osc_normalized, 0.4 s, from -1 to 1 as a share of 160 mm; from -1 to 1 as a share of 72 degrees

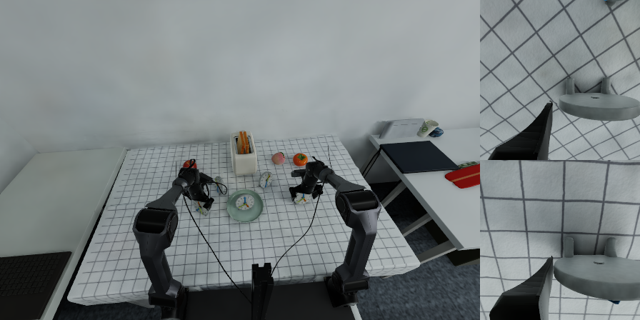R 374 -270 41, -1 1 -100, 6 -100 -1, 99. L 364 230 72, 2 0 -100, -58 -81 -1, 98. Camera -112 53 874, 67 -2 -74, -6 -100 -2

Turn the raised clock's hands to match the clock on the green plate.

[0.011, 0.002, 0.293, 0.007, -0.071, 0.002, -1.00, -0.005, 0.004, -0.126, 0.002, 0.022, 0.002, -1.00]
